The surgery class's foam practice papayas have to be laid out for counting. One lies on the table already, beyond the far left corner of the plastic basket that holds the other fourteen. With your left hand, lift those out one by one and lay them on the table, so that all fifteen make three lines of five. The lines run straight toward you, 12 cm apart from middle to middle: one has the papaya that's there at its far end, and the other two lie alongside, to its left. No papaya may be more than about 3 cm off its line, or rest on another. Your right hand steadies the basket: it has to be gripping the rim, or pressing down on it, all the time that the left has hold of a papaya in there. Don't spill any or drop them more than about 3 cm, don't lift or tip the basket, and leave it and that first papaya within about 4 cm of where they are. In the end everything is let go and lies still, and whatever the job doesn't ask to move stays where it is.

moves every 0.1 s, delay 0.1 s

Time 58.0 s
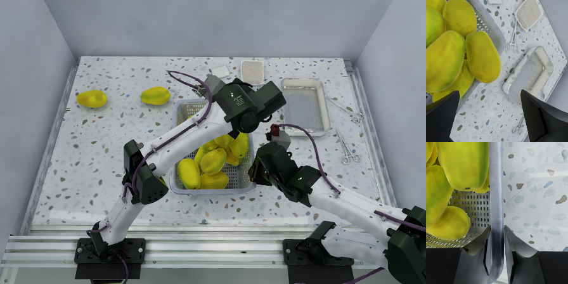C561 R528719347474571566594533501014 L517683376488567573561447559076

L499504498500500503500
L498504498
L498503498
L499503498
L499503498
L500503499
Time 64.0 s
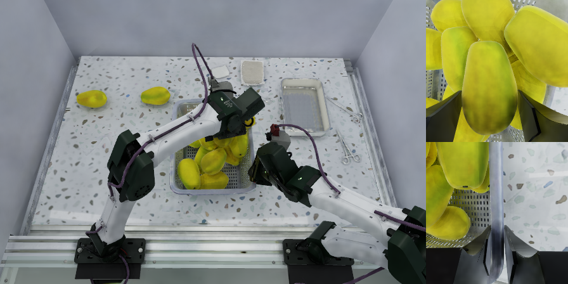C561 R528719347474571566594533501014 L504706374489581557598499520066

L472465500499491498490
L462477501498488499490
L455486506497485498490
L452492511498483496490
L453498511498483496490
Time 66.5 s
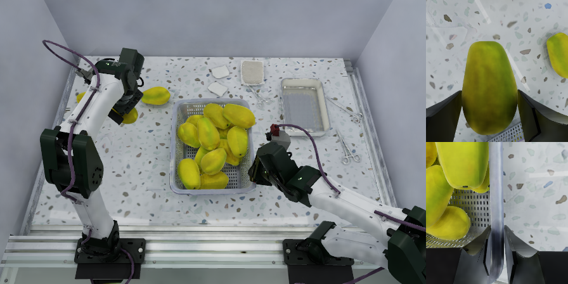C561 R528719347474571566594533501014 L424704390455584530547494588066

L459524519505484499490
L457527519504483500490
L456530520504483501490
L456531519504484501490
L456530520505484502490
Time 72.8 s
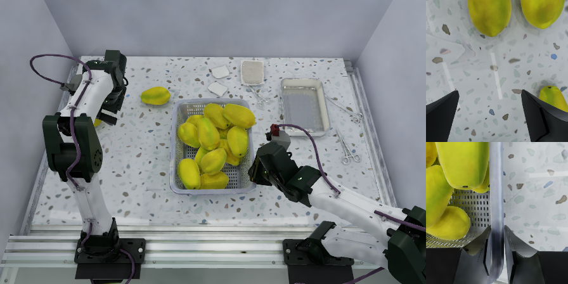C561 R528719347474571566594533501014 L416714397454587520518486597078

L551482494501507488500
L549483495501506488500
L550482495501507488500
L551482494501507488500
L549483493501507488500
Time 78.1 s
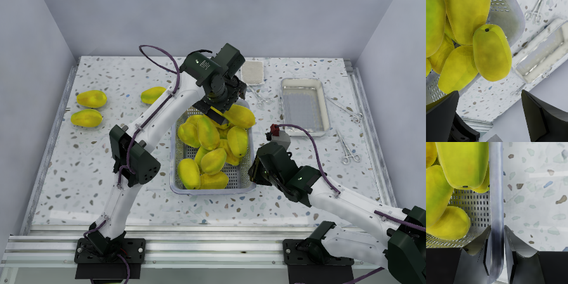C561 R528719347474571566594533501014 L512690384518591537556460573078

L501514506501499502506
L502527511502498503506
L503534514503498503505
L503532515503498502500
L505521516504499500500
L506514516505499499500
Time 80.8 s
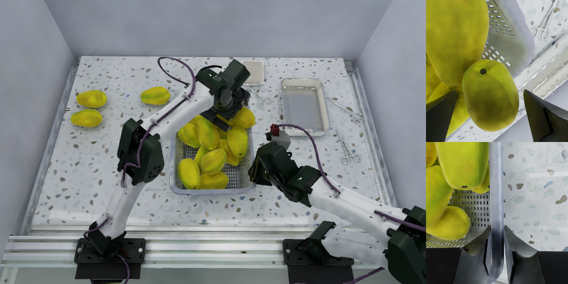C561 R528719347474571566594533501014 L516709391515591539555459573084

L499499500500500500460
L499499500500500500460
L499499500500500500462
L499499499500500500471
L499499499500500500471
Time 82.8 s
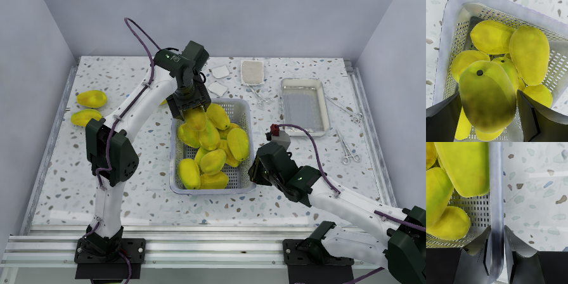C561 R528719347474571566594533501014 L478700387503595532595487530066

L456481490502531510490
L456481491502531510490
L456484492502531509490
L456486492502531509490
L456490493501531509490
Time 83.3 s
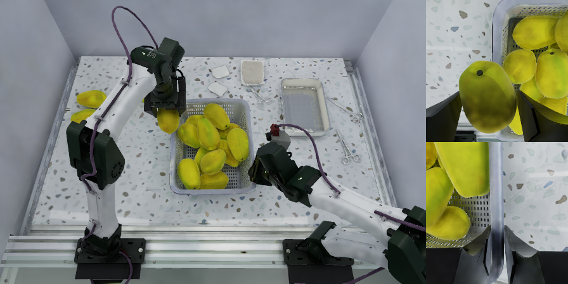C561 R528719347474571566594533501014 L459699384498596528600502498066

L458490496502531509490
L460493498503532508490
L460496499503532508490
L461499501503532508490
L462499504504532507490
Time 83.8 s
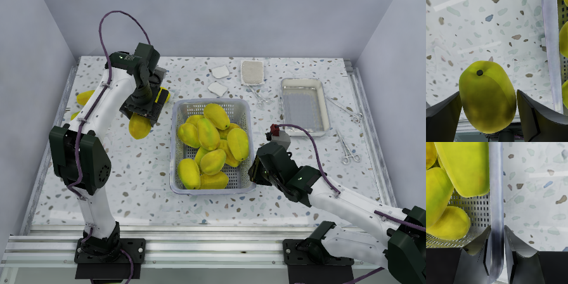C561 R528719347474571566594533501014 L440702380494597523592514465066

L464502506504532507490
L464504506504532507490
L464504507504532507490
L464504508504532507490
L463504509504532507490
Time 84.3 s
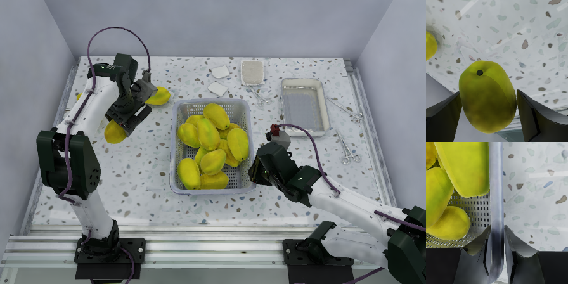C561 R528719347474571566594533501014 L423709378490598519574520435066

L463504510504532507490
L463505510504532507490
L463505511504532507490
L463505511503533507490
L463505512503533507490
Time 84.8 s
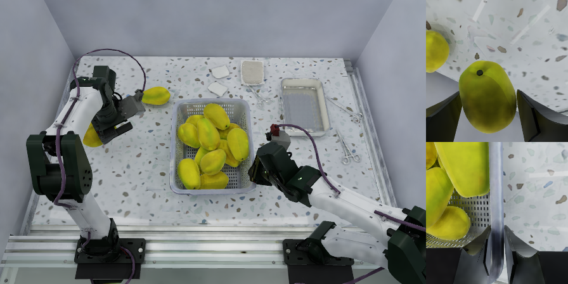C561 R528719347474571566594533501014 L405717377488598516546520414066

L464507513503533508490
L466510513502533508490
L471514515502532507490
L476514517502530507490
L483513518503525506490
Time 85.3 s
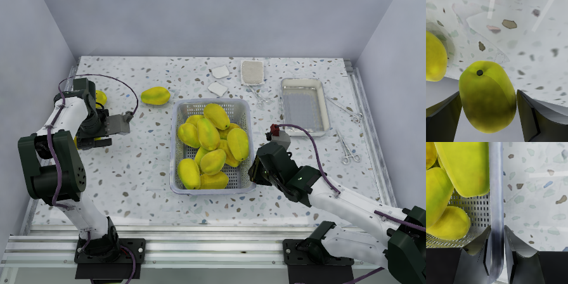C561 R528719347474571566594533501014 L391724376485598516514518403066

L490515518503520504490
L494516517502515503490
L496517516502511502490
L497515514502508501490
L499510512502505501490
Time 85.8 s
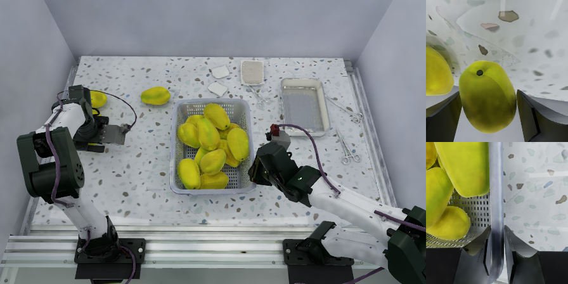C561 R528719347474571566594533501014 L388730379484597518495517402066

L500508511503503500490
L500507510503502500490
L501509509
L501510508
L501509508
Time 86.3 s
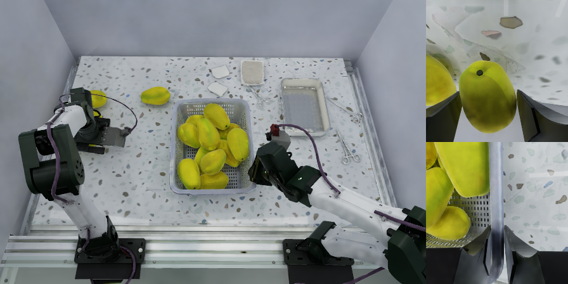C561 R528719347474571566594533501014 L387733380484597519492518402066

L501506507
L501503507
L501501507
L501501506
L502501505
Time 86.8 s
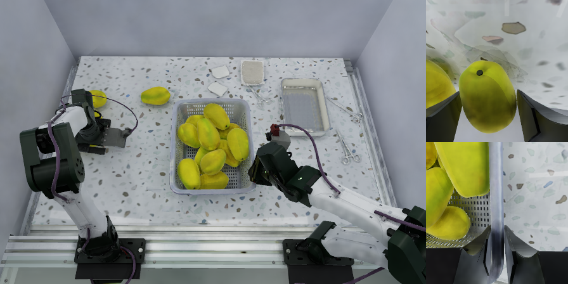C561 R528719347474571566594533501014 L387735381484597519492518402066

L502500504
L502499503
L502499503
L502499502
L502499502
L502499502
L502499502
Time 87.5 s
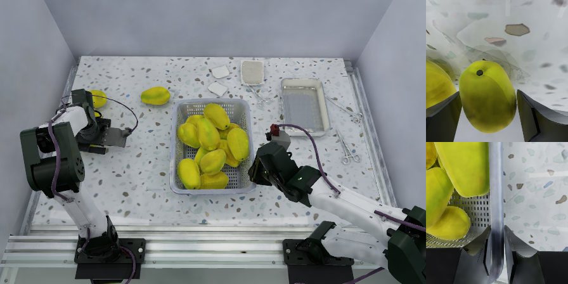C561 R528719347474571566594533501014 L387735382484597520492519402066

L501499502
L501499502
hold
L500499501
L500499501
hold
L500499501500500500514
L500498501500500500513
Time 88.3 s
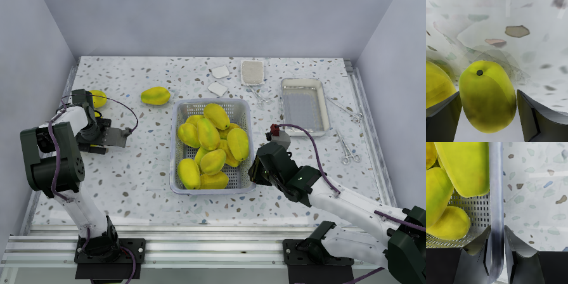C561 R528719347474571566594533501014 L387735382484597520492519402066

L500499501500500500512
hold
L500502498
L500502497
L500502498
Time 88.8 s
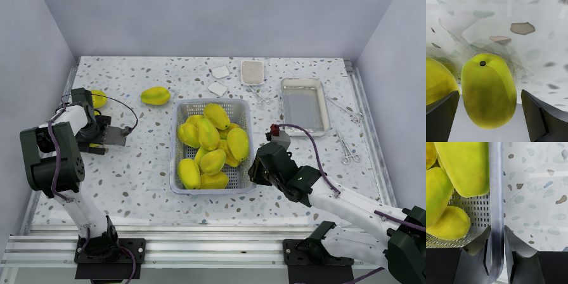C561 R528719347474571566594533501014 L387735383484596521492520402077

L501501498
L501501498
L501486494
L502471491
L516457486500495498500
L530444485502490496500
L541447484502487495500
L547458482501486494500
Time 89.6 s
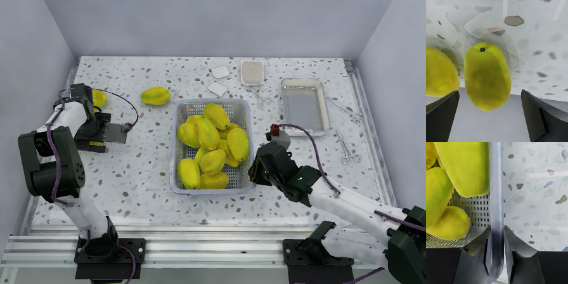C561 R528719347474571566594533501014 L393724381486597521496520402077

L543473478499484494500
L541482475497483494500
L541481478499482494500
L540477482501482495500
L541475483502482495500
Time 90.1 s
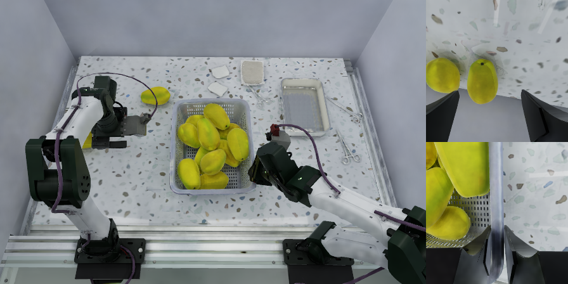C561 R528719347474571566594533501014 L411718375490598515511517402077

L540475483502481495500
L539476483501482495500
L540477482501482495500
L540478482500482495500
L540480482500482495500
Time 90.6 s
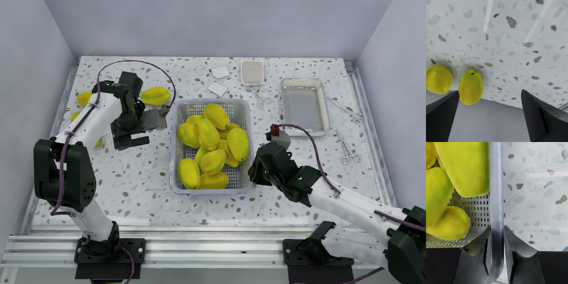C561 R528719347474571566594533501014 L427713372492599515525516405077

L540481482499482495500
L541483482499481495500
L540486482497482495500
L541488482496482495500
L540489483496482495500
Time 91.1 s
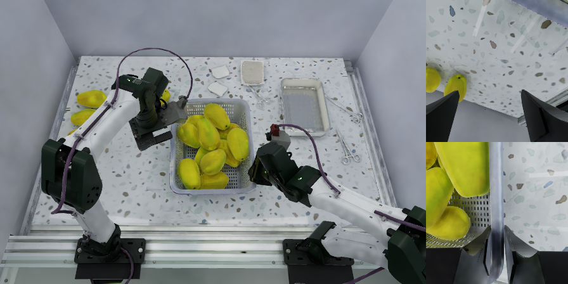C561 R528719347474571566594533501014 L444706368496599515541516410077

L539488483496482496500
L540488483496482496500
L541488483496482496500
L540490483496482496500
L541492482496482496500
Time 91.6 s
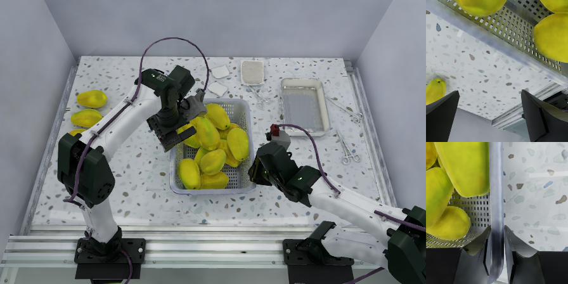C561 R528719347474571566594533501014 L461702364499599513555511417077

L541494482496482496500
L541495483496483497500
L541497483496483497500
L541499484496483497500
L538501484496483497500
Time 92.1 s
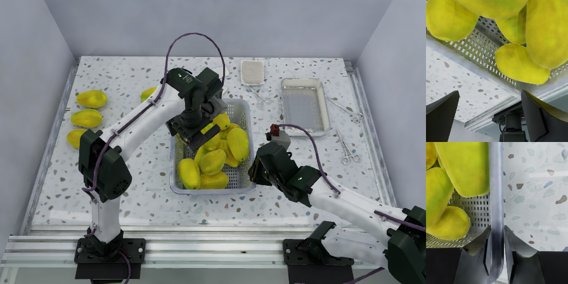C561 R528719347474571566594533501014 L480700359503599510569505428077

L526501488497486498500
L521502489497488498500
L517501491498489499500
L518501493498490498500
L517501495499492499500
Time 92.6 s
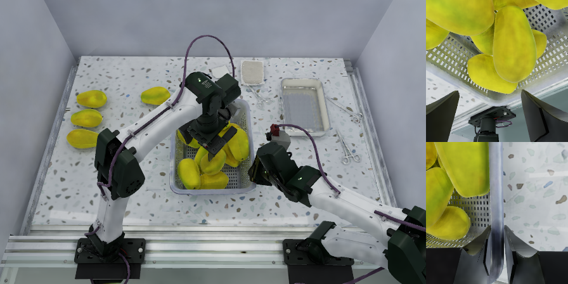C561 R528719347474571566594533501014 L490701355505600508578501437077

L514502494499493499500
L512501494499495499500
L509500495499495499500
L509500497499495499500
L509500497499495499500
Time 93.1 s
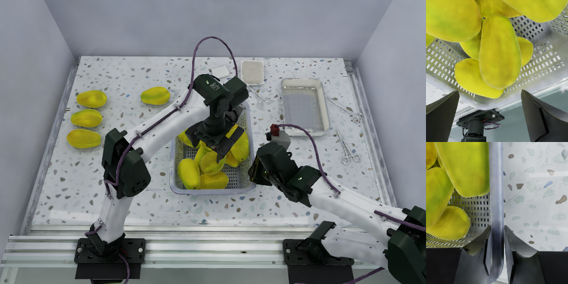C561 R528719347474571566594533501014 L495703354506600507581499441077

L508500497499496500500
L505500497
L503499497
L500499498
L499498498
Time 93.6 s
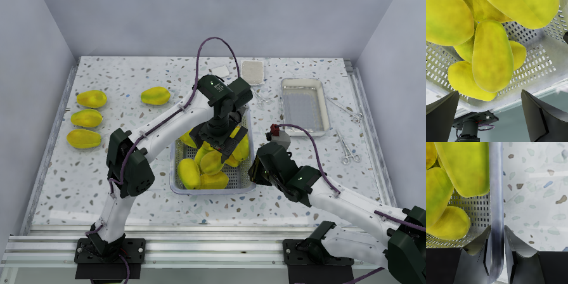C561 R528719347474571566594533501014 L497703353506600506582498443077

L499498499
L499498499
hold
hold
hold
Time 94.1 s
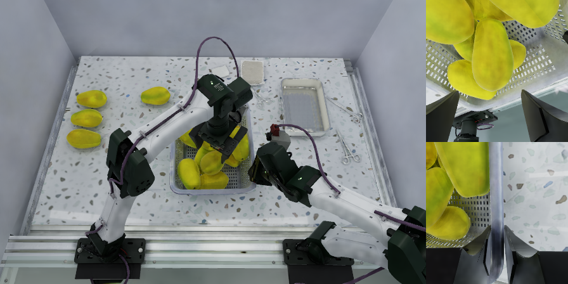C561 R528719347474571566594533501014 L497703353506600506583498444077

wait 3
L501515500500499500500
L502528500500498500500
L502536501500497499500
L504534503502497498500
L508524506504498495500
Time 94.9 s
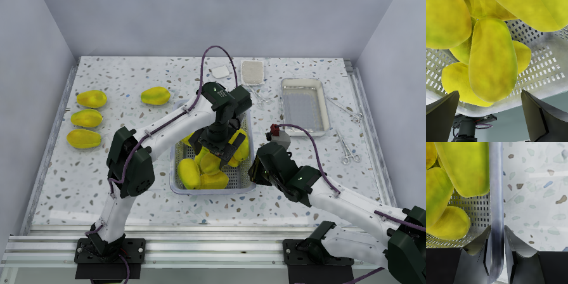C561 R528719347474571566594533501014 L496713351501600502584500446077

L508517508505499494500
L507513507505499495500
L506509506504499495500
L505506505504500496500
L503505504503500496500
